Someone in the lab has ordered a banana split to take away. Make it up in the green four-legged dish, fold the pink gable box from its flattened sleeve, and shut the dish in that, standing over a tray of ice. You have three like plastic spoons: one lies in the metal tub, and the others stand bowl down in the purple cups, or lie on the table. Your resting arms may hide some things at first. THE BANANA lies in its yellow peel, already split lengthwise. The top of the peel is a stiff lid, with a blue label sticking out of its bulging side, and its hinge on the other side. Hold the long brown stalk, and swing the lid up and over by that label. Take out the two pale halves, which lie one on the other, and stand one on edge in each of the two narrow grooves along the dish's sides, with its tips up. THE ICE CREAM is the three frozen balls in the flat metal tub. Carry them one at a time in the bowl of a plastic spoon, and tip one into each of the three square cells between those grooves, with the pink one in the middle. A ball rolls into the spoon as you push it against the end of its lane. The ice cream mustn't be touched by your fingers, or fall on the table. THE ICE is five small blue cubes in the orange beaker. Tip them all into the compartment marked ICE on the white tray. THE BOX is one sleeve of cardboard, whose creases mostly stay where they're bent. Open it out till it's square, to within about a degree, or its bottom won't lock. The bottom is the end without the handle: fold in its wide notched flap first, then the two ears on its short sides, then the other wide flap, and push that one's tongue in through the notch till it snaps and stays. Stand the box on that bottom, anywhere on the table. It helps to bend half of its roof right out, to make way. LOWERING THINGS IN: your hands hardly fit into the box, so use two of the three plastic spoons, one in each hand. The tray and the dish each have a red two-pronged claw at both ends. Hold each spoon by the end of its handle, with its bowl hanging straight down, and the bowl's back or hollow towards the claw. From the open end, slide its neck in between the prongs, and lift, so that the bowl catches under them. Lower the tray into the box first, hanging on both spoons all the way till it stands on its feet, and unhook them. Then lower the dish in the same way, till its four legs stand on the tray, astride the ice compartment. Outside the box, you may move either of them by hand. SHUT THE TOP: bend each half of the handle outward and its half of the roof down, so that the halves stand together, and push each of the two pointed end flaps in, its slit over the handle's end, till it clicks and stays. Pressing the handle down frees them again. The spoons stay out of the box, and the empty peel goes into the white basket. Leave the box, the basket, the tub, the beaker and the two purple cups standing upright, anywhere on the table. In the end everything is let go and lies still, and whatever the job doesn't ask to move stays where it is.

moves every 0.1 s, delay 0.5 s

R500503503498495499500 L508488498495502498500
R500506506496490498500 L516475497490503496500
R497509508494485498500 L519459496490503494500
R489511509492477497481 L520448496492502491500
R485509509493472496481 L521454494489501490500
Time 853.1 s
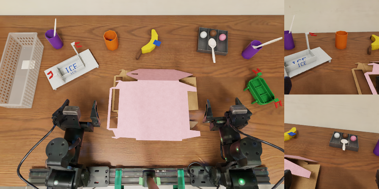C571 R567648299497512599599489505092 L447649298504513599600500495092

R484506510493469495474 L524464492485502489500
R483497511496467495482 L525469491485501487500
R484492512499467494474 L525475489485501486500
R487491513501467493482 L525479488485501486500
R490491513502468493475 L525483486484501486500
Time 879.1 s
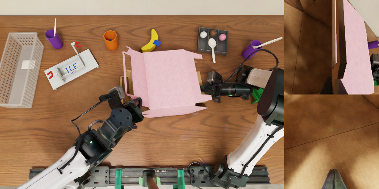C571 R560689323413547517522505597000 L498653300544548576566426508002

R492458494506503502500 L475503492504513504498
R489459494505503503500 L477503491505515504498
R487460495505503504500 L480504490505516505498
R488464496504504505500 L489504490505515505498
R489465497504504506500 L495506489505515505498
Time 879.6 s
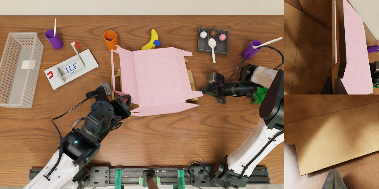C571 R562686320417555512518506598000 L487651303544550575564424512002

R489466496503504506500 L497508490504513504498
R488466496504503506500 L497509490504512504498
R490468499504504506500 L500508491504511504498
R491469499504504506500 L502509491504510504498
R491470498503504506500 L502510492503509504498
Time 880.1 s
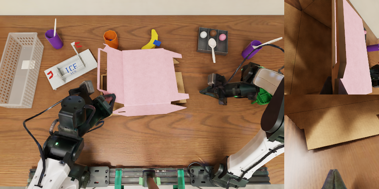C571 R560680316420558512518504598000 L475651303549550572564424509002

R490469498504503506500 L501511492503508504498
R491470499504503507500 L502511492503508504498
R491471499504503507500 L503509493503507504498
R491471498504504507500 L504508493503507504498
R491472499504504507500 L504508493503506504498
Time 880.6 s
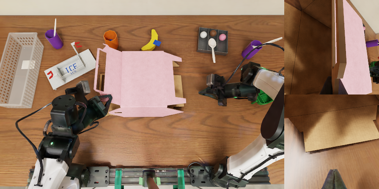C571 R558677314421560512518504598000 L472652302553548570564424505002

R492473500504504507500 L504507493503506504498
R493475502504503507500 L504507493503506504498
R494476502504503507500 L504508494502506503498
R494476502505503507500 L504507495501504502498
R494475502505503508500 L503504496500503501498
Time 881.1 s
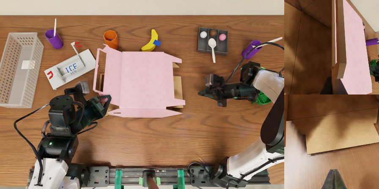C571 R556674312421561511517504598000 L471652302554548569565424503002

R494478502504503508500 L502502497
R495483503503503507500 L501501498
R496490502502502506500
R498494501501502504500
R499496501
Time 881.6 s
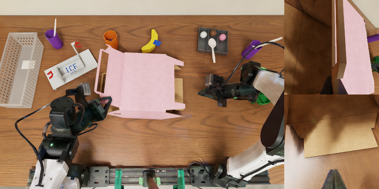C571 R556673312422561512518504598000 L472653301555548569567426498002

R500498501
hold
hold
hold
hold
